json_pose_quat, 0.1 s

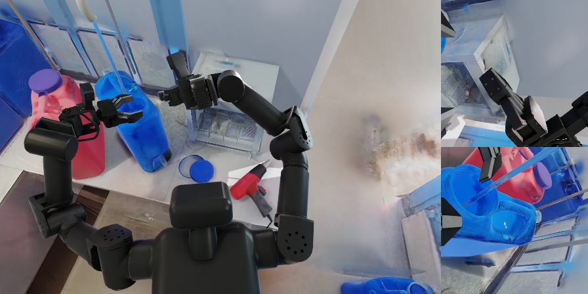R 535 125 477, 49 68 -54, 67 -70 -27, 0. L 500 214 469, 46 -86 -23, -88 -48 0, 77. Camera -125 -37 1185, 52 -4 -85, -8 -100 0
{"right": {"position": [0.535, 0.125, 0.477], "rotation": [0.283, -0.836, -0.269, -0.386], "gripper": 0.000}, "left": {"position": [0.500, 0.214, 0.469], "rotation": [0.317, 0.674, -0.402, 0.533], "gripper": 0.077}}

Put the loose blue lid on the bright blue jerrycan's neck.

{"right": {"position": [0.513, 0.073, 0.449], "rotation": [0.288, -0.834, -0.279, -0.379]}, "left": {"position": [0.471, 0.161, 0.443], "rotation": [0.317, 0.673, -0.398, 0.537], "gripper": 0.076}}
